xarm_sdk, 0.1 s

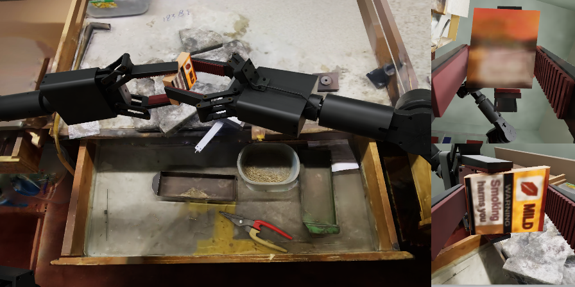R 564 62 238, 37 91 -19, 91 -39 -13, 68. L 557 72 232, 13 -99 10, 19 12 97, 57. Camera 232 -34 656, 45 7 -89, 6 -100 -4
right.set_servo_cartesian([563.9, 62.4, 238.4, -146.2, -76.8, 33.7])
right.set_gripper_position(673)
left.set_servo_cartesian([557.3, 72.2, 231.9, 84.3, 11.9, 6.5])
left.set_gripper_position(564)

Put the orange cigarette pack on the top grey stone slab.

right.set_servo_cartesian([562.0, 56.7, 242.6, -146.2, -76.9, 33.6])
right.set_gripper_position(850)
left.set_servo_cartesian([556.3, 77.7, 235.7, 84.4, 11.9, 6.5])
left.set_gripper_position(513)
